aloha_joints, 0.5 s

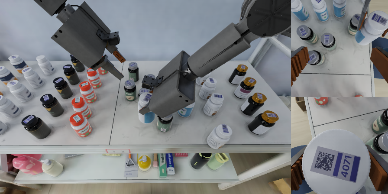R joints 38 77 -74 117 66 -15, 428 0 153, 14 56 -82, 97 -24 0, 50. L joints -50 81 -51 -135 86 37, 497 73 226, 2 -57 -82, -100 -3 0, 66. Base. Head 0 49. Camera 185 1 453, 66 0 -75, 1 -100 0
[-0.865, 1.415, -0.891, -2.362, 1.498, 0.651, 0.98, 0.658, 1.341, -1.292, 2.038, 1.146, -0.255, 0.73, 0.000, 0.000, 0.000, 0.000, 0.851]

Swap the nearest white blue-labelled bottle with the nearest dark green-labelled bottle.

[-0.865, 1.415, -0.891, -2.362, 1.498, 0.651, 0.98, 0.592, 1.351, -1.324, 1.963, 1.100, -0.218, 0.55, 0.000, 0.000, 0.000, 0.000, 0.850]
